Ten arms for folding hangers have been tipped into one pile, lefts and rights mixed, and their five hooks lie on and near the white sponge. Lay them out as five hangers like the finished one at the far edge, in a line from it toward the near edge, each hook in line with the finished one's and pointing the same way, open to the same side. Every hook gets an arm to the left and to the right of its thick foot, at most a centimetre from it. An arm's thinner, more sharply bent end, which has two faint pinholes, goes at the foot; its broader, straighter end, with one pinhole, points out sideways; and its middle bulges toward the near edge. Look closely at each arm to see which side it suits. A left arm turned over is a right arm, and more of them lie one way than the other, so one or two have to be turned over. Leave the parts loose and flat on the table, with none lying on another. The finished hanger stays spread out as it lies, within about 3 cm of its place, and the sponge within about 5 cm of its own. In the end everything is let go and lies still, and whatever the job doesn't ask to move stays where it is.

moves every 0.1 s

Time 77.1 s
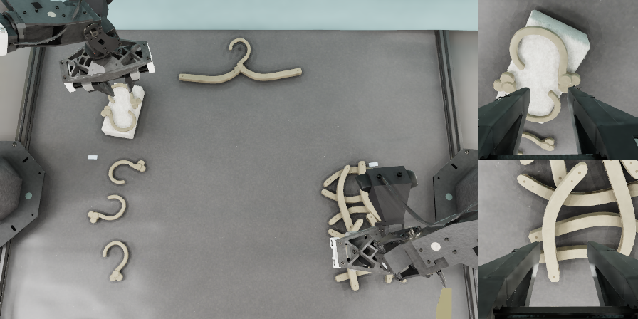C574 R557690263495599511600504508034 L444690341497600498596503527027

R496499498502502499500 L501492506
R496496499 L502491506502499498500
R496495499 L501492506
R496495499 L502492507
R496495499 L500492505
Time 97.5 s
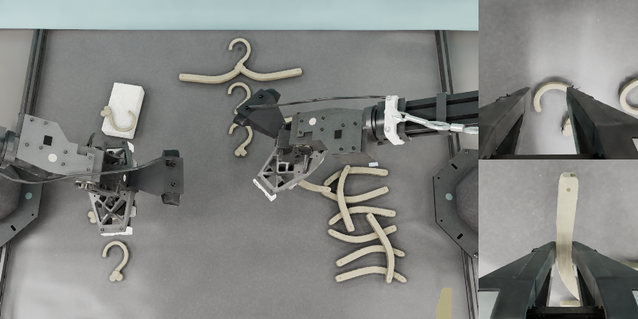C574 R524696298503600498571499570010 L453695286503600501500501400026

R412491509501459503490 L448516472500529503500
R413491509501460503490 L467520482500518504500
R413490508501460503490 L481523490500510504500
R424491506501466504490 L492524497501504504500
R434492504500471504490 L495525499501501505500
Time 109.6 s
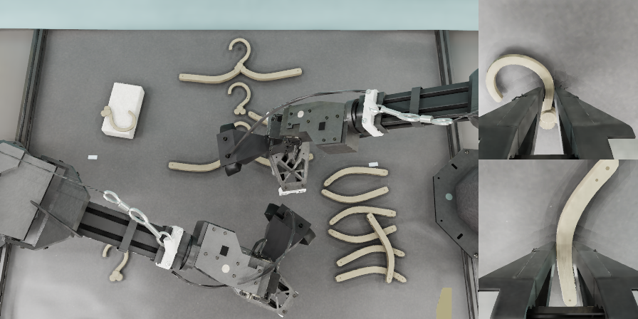C574 R524704306500600501487499599010 L509705255499600503581503441007

L501497500
L501496500
L501497500
L501497500
hold
hold
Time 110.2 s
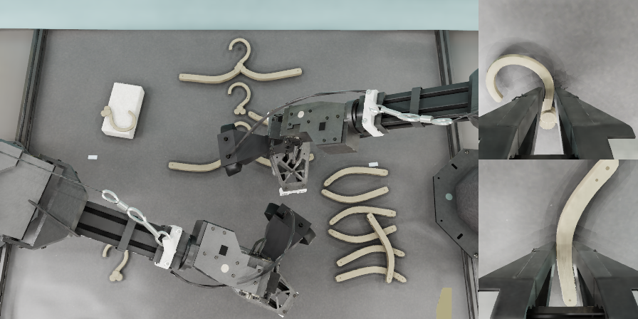C574 R524704306500600501487499599010 L509704255500600503581502441007

hold
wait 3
R500500500499500500517 L500500500500500500514
R499499500500499500517 L500500501500500500514
R500499500500499500512 L500500499500500500511
R500500500
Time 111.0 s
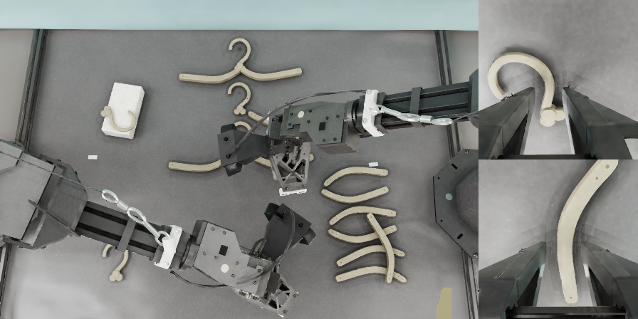C574 R524704306500600500488500599025 L509704255500600503581502441020

hold
hold
hold
R499492500 L501493500
R500483500 L500487500
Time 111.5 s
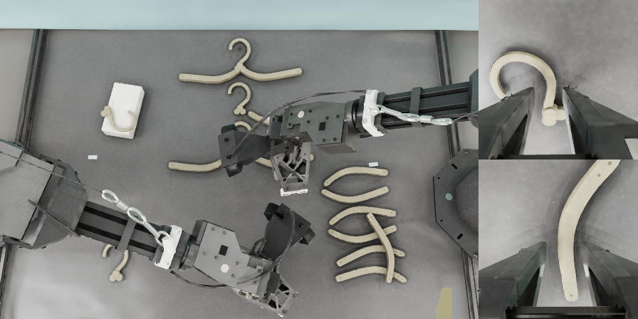C574 R525704306502600500487500599025 L508704255499600503581503441020

R503478500 L496482500
R506476501500501502500 L494479500
R525481498500503502508 L475485502499499499506
R546488495500505501508 L457492504499499500506
R562493495500507501505 L442497505
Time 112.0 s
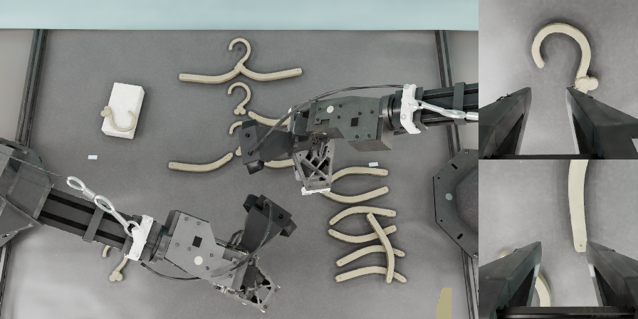C574 R533697305501600500488500599032 L501698257499600502582502443025

R571497494500509501500 L431501505500499501500
R565504495500509501500 L427502505
R556508495500508501500 L426504507
R536514497500506500500 L426505507499501501500
R520518499500504499500 L425507508
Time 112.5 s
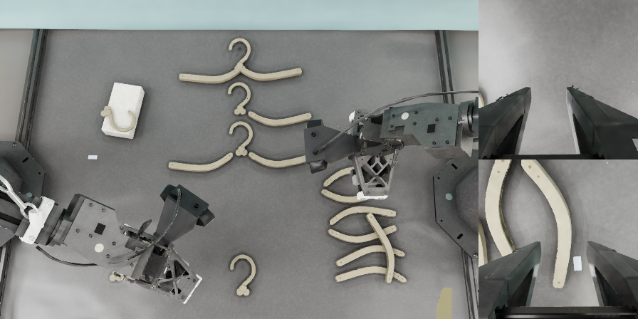C574 R559698303499600500499500600033 L467695260500600501583500444025

R507519501500503499500 L435511507
R503519501 L445515505500502502500
R502516501 L465520503501502503500
R503513500 L480523502501501503500
R503509501 L491524501501501503500
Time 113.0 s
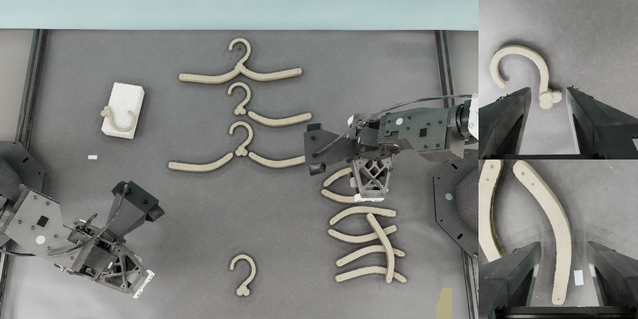C574 R559703303499600500500500600033 L451699261502600500582498442025

R504506500 L495525501502501503500
R504505500 L495523500502500504500
R504505499 L495520501502501504500
R504505500 L494516502502501505500
R503503500 L493514502502500505500
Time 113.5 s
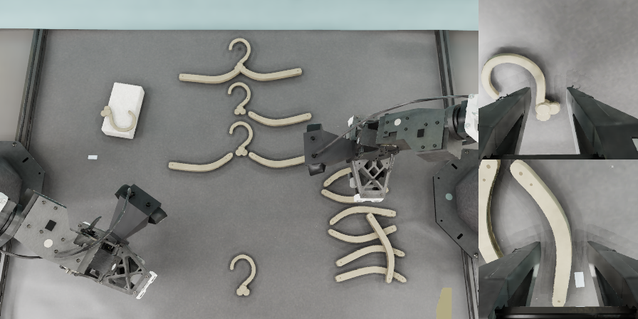C574 R559704303499600500501500600033 L452702261502600500582498442025

R502502500 L494512502502500504500
R502501500 L494512502502501504500
L494512502502501504500
L494511502501501504500
L495508501501501503500
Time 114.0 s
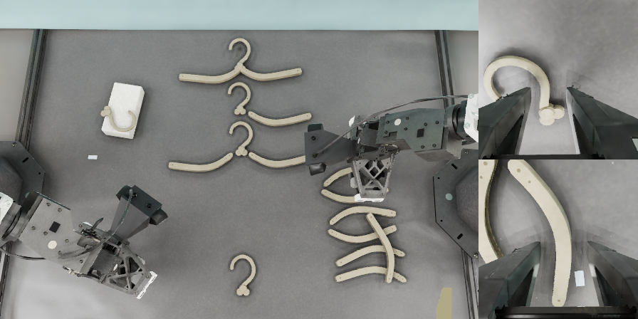C574 R560705303500600500501500600033 L451704261500600501582500442025

L497505501
L498503501
hold
hold
hold
